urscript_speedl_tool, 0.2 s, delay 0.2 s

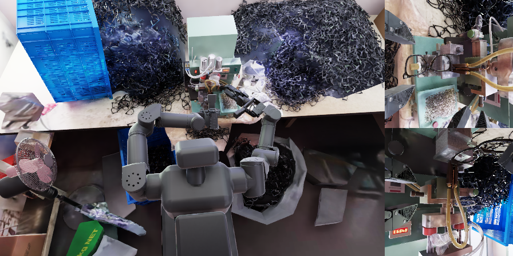R 203 1066 856, -69 9 72, -6 -100 7, 39. L 91 1115 722, 0 71 71, 100 0 1, 75. Camera 1348, -1 88 47, 100 1 0

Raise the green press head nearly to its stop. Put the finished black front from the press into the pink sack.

speedl(in_tool([-0.002, -0.002, 0.025, 0.00, 0.00, 0.00]), a=5) # right
rq_move(166) # right
speedl(in_tool([-0.003, 0.002, 0.038, 0.00, 0.00, -0.01]), a=5) # left
rq_move(78) # left
